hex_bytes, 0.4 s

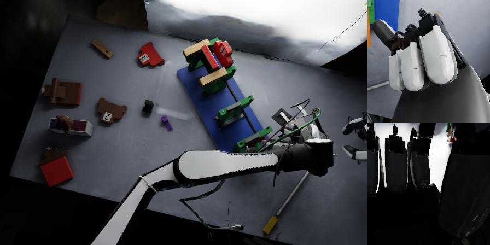R 458 843 163, -77 63 9, 2 16 -99, 27, tips 44 100 71, 47 47 76, 26 78 11, 41 75 -2, 54 74 -18. L 250 891 163, -62 73 -29, 65 68 33, 26, tips 39 -97 75, 40 -44 78, 23 -72 15, 36 -75 1, 52 -72 -12. Camera 985, 0 97 24, 100 0 0

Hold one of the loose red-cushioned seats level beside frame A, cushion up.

800800800800800800AA580080080080080080080080080080080080080080080090E6D25DD7087AA88997C7FD7E180880082180A800800800800800800800800800
